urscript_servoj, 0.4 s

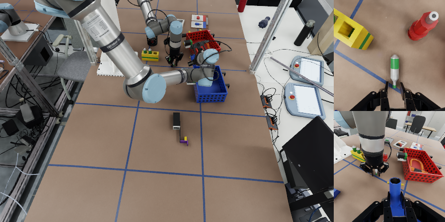R joints 47 -46 55 -14 147 -28, 545 -94 134, -18 67 -72, 90 41 15, 29. L joints -25 -141 -75 -98 -107 -193, 410 2 15, 0 0 -100, 87 50 0, 35. Camera 416 -1124 1014, -3 58 -82, 100 6 1
servoj([0.8238, -0.7962, 0.9585, -0.2444, 2.5684, -0.4870]) # right
rq_move(169) # right
servoj([-0.4390, -2.4662, -1.3056, -1.7059, -1.8709, -3.3605]) # left
rq_move(152) # left

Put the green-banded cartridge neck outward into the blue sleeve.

rq_move(255) # right
rq_move(255) # left
